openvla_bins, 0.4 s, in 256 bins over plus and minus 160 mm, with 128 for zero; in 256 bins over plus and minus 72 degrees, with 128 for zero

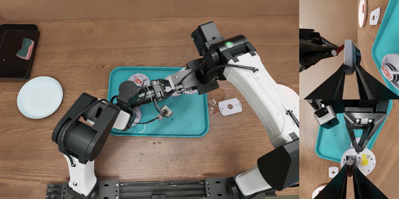R 140 -49 683, -16 24 96, -35 -92 17, 13. L 96 -49 724, 94 -32 11, -4 22 98, 23. Camera 809, -1 -33 -94

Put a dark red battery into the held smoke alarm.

128 128 128 128 128 128 0 128 128 128 128 128 128 0
